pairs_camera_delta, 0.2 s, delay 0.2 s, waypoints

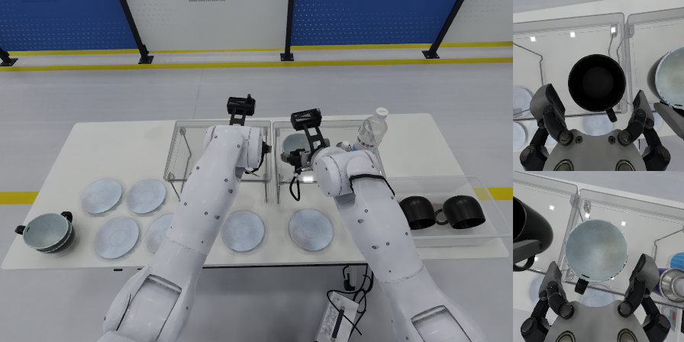R 131 -54 736, -18 -24 95, 97 -22 13, 120. L -24 -67 742, 8 -10 99, 100 7 -7, 120. Camera 780, -2 -57 -82

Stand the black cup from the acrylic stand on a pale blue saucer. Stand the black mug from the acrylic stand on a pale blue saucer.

R: position x=-5 y=-6 z=+25 rotation rx=-0.3 ry=+0.0 rz=+0.0 | L: position x=+2 y=-2 z=+26 rotation rx=+0.3 ry=+0.0 rz=-0.5
